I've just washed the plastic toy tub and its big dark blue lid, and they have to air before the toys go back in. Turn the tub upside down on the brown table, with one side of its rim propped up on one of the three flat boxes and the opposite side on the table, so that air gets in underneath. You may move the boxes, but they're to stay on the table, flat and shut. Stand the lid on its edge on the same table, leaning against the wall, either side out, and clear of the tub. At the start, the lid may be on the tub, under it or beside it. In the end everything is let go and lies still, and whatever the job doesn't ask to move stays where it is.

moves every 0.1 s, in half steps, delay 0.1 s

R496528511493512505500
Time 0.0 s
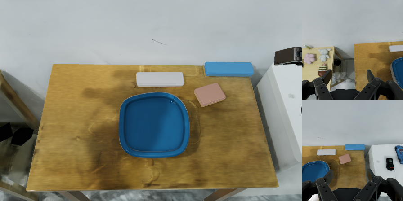C561 R584611344499586551600499504087e571570191 L406611340497586551600504499088e424571188

R492554523484522512500
R491554525484522512500
R488566537479526513500
R488572546478532515500
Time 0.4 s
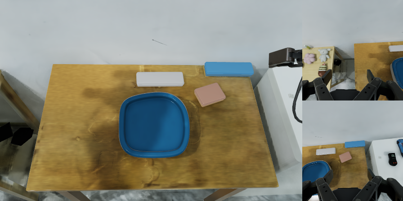C561 R583617345499589546600503497087e571567194 L406611340497586551600504499088e424571188

R493554540482528511500
R495556545481530512500
R495558550479534516500
R496542544483528513500
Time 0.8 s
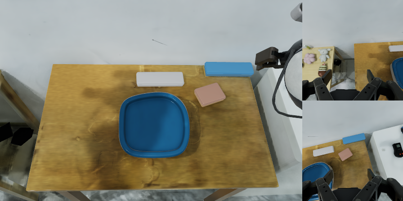C561 R581628348499593537598508483087e570558204 L406611340497586551600504499088e424571188

R493550549480530514500
R491558552478532515500
R492544546483526513500
R492552551480530514500
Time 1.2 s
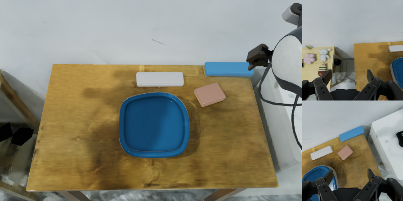C561 R579637352497596528594512469087e569550216 L406611340497586551600504499088e424571188

R492560555479534516500
R494546547484528512500
R491556552481530512500
R489562556479532516500
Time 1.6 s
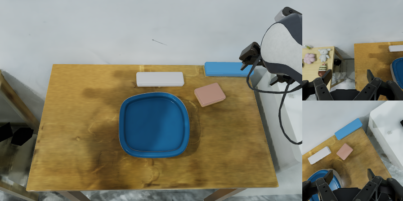C561 R578646357494598519588514455087e570545229 L406611340497586551600504499088e424571188

R488548549483526513500
R488556553480530514500
R489564556479534516500
R490548550483528513500
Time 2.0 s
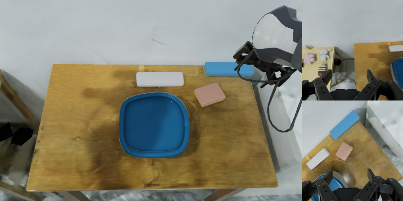C561 R577654361490599510580514442087e571542243 L406611340497586551600504499088e424571188

R489558551482530515500
R487566555479532516500
R489550547483526513500
R487560550480530514500
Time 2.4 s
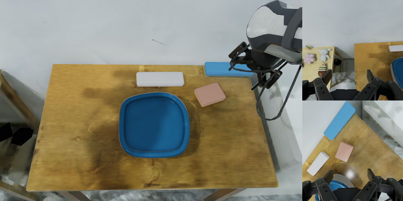C561 R575664365484599502571513430087e573541258 L406611340497586551600504499088e424571188

R484566553479534516500
R486552545483528513500
R486560545479528516500
R485566547478532518500
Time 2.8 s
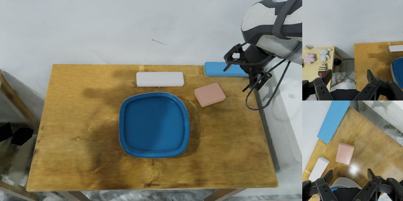C561 R574673370478597496560510420087e575543271 L406611340497586551600504499088e424571188

R486550540482528515500
R484558539479528516500
R484558537478530518500
R485550535479528516500
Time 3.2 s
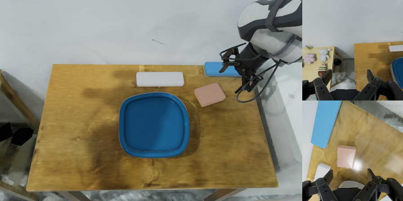C561 R572682374471595491548506413087e577547284 L406611340497586551600504499088e424571188

R487548532483520513500
R489542528488514509500
R487534523491512508500
R486526520493510508500
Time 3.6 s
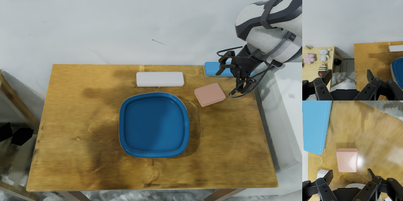C561 R571691376466593487540501408087e579551293 L406611340497586551600504499088e424571188

R487520518496508507500
R487516518497508505500
R489514519497508505500
R489514519497508505500
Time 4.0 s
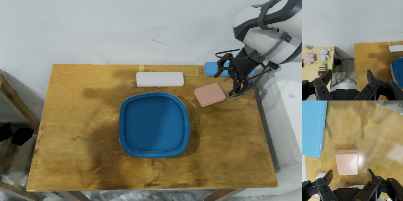C561 R570695377465592485538500408087e579553297 L406611340497586551600504499088e424571188

R489516519499508506500
R489514519500506504500
R492508518500506504500
R492504518
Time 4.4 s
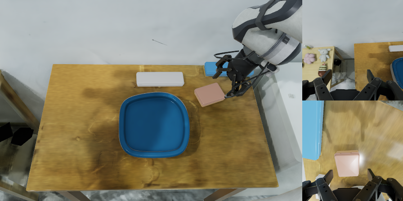C561 R570697377463592484537499407087e580555299 L406611340497586551600504499088e424571188

R492500518
R493498517
R493498517
R495500513
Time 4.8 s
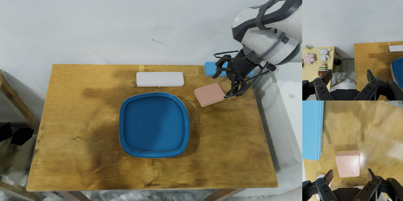C561 R569697378463591485536499407087e580555299 L406611340497586551600504499088e424571188

R497502510
R500502504
hold
hold
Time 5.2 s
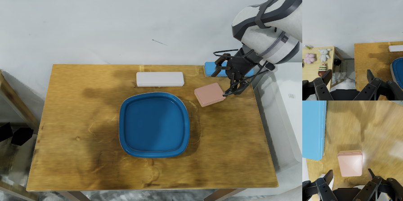C561 R569697379462591485535500406087e580555300 L406611340497586551600504499088e424571188

hold
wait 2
R489524496
R477548492
R472562489
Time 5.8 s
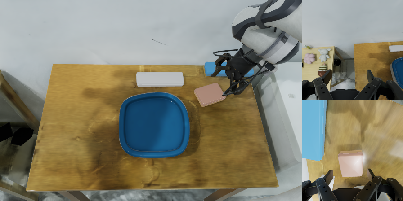C561 R568698380461591486534500406087e580556301 L406611340497586551600504499088e424571188

R472568484
R479558481
R484546484
R490526485
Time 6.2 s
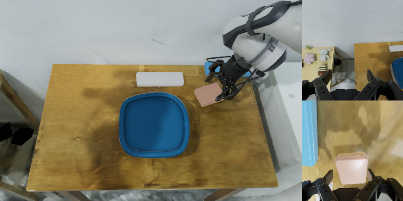C561 R564707379461591486533499406087e581560305 L406611340497586551600504499088e424571188

R495512488
R496504491503494499500
R498500492503494499500
R498500492503494499500
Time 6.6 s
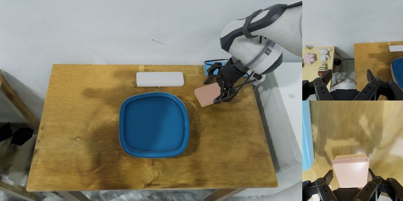C561 R563709379461591485533499405087e581561307 L406611340497586551600504499088e424571188

R499500490
R500502491501496498460
R503502490501498498460
R505500491501500498460
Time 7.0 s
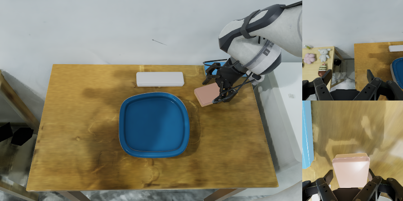C561 R563710378461591485535500406082e580561307 L406611340497586551600504499088e424571188

R504498493501500498460
R504494493501500498460
R504490493501500498460
R503488467
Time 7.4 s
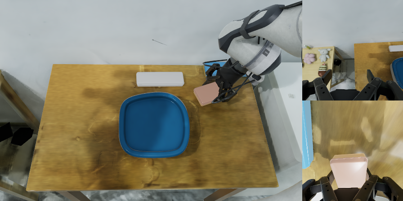C561 R563710378461591486535500406077e580560307 L406611340497586551600504499088e424571188

R500486440
R498486414
R497486397
R497484397
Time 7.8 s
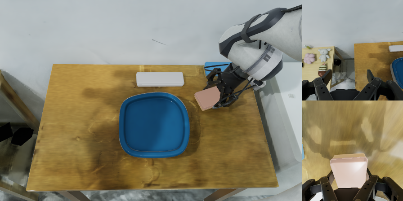C561 R563710371462591486535500406077e579558303 L406611340497586551600504499088e424571188

R495484396
R492484397
R490484405
R488486404
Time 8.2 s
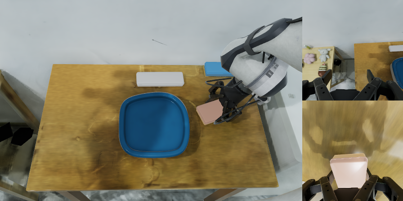C561 R563710356462591486535500406077e578553296 L406611340497586551600504499088e424571188

R488486404
R491486428
R492486438
R491488447
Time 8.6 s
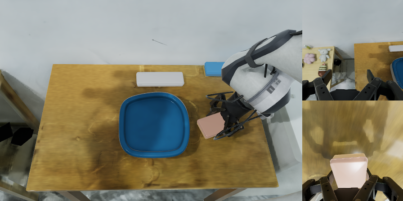C561 R563710343462591486535499406077e577549290 L406611340497586551600504499088e424571188

R492488458 L522520501491500500500
R491490467 L547538502482498499500
R493490473 L570556503476498498500
R491490483 L587562506470498497493
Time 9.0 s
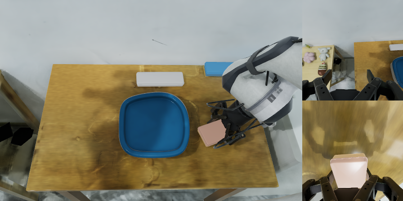C561 R563710337462592486535500406077e576548287 L408614340496588548600505499088e425569189

R492490491 L593564507468498496493
R492488498 L594562505466498495493
R493490501 L595556508466498495493
R492490502 L595552508467498493493
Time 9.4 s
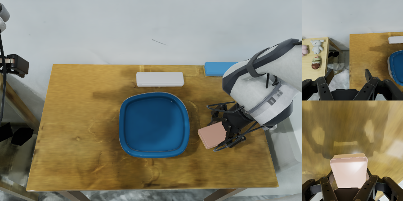C561 R562710335462592486535499406077e576547286 L419625340495594535600505500081e424562196

R494490503 L596550509467498493493
R497490505 L596550509466498492493
R500492504 L597550507465496494493
R502494504 L597552507465496494494
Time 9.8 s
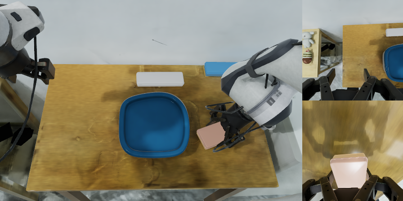C561 R561709335462591486535500406077e576547285 L431634341497598521600503500071e424554207

R499500502 L597552507465496494492
R497504501 L597554507465496494494
R497508501 L596554506465496494493
R498510499 L596554506465496494494
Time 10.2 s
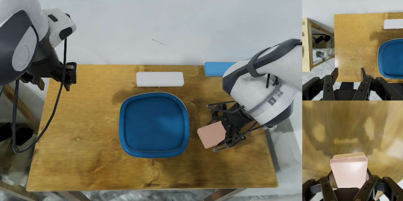C561 R562709335462592487535501406077e576547284 L443643342497600506600503502061e425546222

R498510499 L596554506465496494493
R498510499 L596554506465496494493
R500510500497498501514 L597554504465496494493
R499510502497498501510 L597556504464496495493
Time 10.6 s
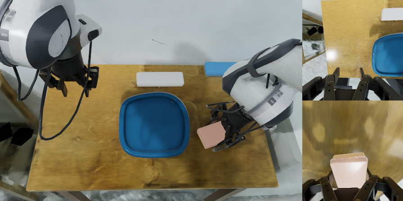C561 R562709335462591487534500406077e576547284 L454652342499600491600502502054e426542239

R499510502497498501510 L597556504464496495494
R505498503497498501508 L595560503464496495500
R509484505 L593560502465494494500
R513474505 L587558501466494495500
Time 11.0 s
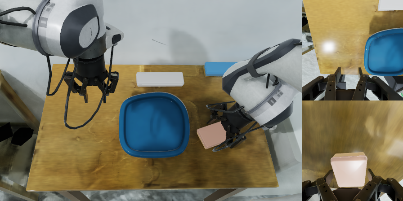C561 R562709335462591487534500406087e576547284 L466662343500597476600501503048e428542258

R513472505 L569542500474496497500
R516458509 L556536499480496498500
R517452510 L546528496486496497500
R519448511 L538524494489496499500
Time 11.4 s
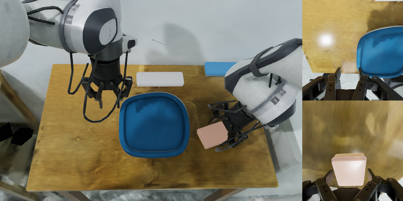C561 R563707335462591486536501407087e576546283 L474671343501594465600501504048e430544273

R517450510 L533520494492498498500
R515456506 L531516495492498498500
R513462505 L530514496495498497500
R512466502 L528514500495496497500
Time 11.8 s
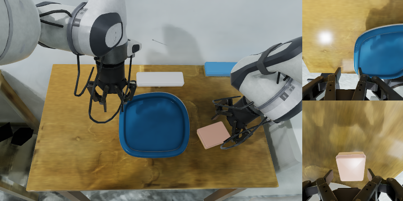C561 R565702337461591487536502407087e576545278 L476675342501592461600501504048e431546278

R513468501 L530514501
R513470501 L530514501
R512470502 L530514501
R511474501 L527508501
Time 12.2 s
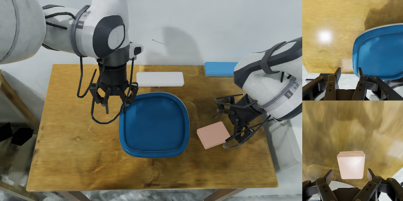C561 R566700337461591487536502407087e576544276 L478677342501592460600501504048e431547280

R509476500 L524504502
R509480500 L521498503
R507482499 L520498502
R507484499 L520496502
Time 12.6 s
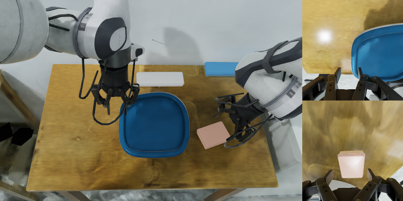C561 R566699337461591487536502407087e576544275 L479678341501592460600501504048e432547281

R507484499 L518498501
R506484501 L515498502
R502488504 L511500501
R501494503 L506500501
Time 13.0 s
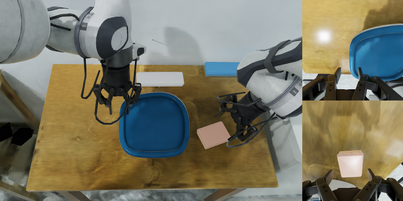C561 R567698337462591485535500406087e576543274 L480678342502592460600500505048e432547281

hold
hold
R498504499
R498504499
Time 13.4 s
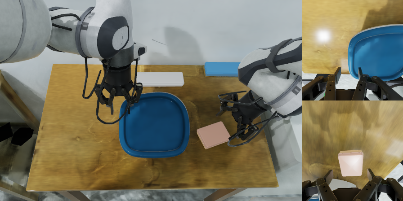C561 R567697337462591485535500406087e576543273 L481678342503591460600499506048e432548282

R498504499
R498504499
R498504499
R498504499
R498504499
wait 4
L500526491
L504554481500504500500
L504570477
L502576471
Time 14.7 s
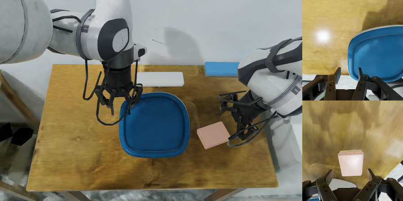C561 R567697337462591485535500406087e576543273 L482681341503592460600499506048e432548283

L499564474
L495548476
L493528484
L493514489
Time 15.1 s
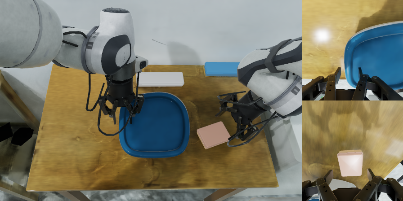C561 R567697337462591485535499406087e576543273 L483690338503591459600499506048e433550287

L492506493
L494504494
L494506494
L492504493
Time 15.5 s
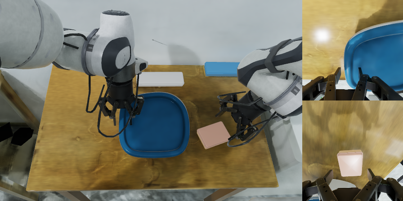C561 R567697337462591485535499406087e576543273 L483691338503591459600499506048e433550287

L494504494501502503494
L493502496501502503494
L493500501502502501493
L495498501
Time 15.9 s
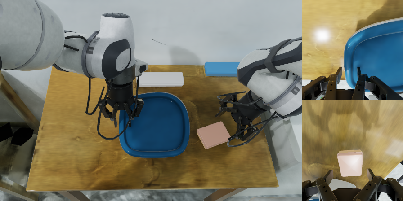C561 R567697337462591485535499406087e576543273 L482691337503591459600499505042e434550287

L495498501502502501460
L495498501501502503460
L495498501502502501461
L497498501500500500477
